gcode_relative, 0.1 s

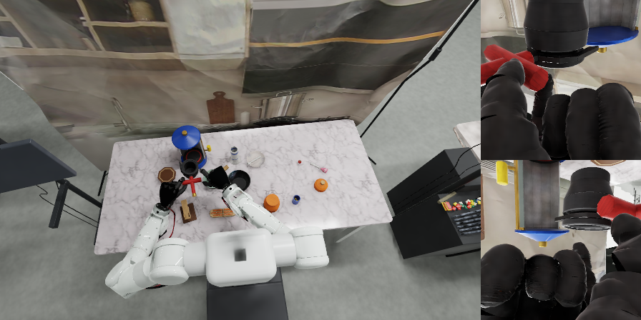R 417 147 244, 21 81 -55, -88 -10 -47, 39, tips -6 -135 202, -11 -173 191, -12 -132 120, 20 -127 119, 24 -145 107. L 406 245 225, 44 -87 -23, 63 12 76, 18, tips -8 139 208, -3 162 190, -15 134 118, 3 130 109, 11 131 104. Camera -125 -11 1367, 48 -2 -88, -9 -100 -3

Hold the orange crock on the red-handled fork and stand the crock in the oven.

T1 G91 G1 X0.9 Y-1.2 Z0.1 A0.0 B0.0 C0.0 S42.4
T2 G91 G1 X0.0 Y0.4 Z0.1 A-0.1 B0.0 C0.1 S0.0
